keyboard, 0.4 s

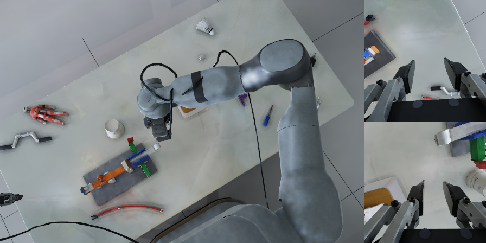R -86 1191 283, -7 100 3, -97 -6 -22, 30. L -561 1176 37, 21 97 12, -98 21 0, 44. Camera 1365, 0 97 24, 100 0 0

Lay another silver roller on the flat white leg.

R> d23 f5 w39 i1 e8 j2
